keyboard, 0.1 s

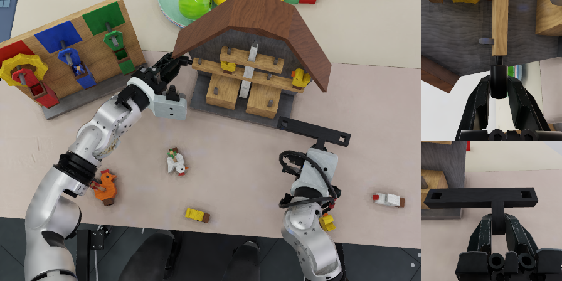R 202 737 161, 33 41 85, 94 -13 -30, 14. L -63 697 327, 61 22 76, -6 97 -24, 19. Camera 820, 0 97 24, 100 0 0

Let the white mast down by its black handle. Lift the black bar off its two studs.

R> d13 f7 w7 k1 e1 x14 L> a1 s4 k1 x19
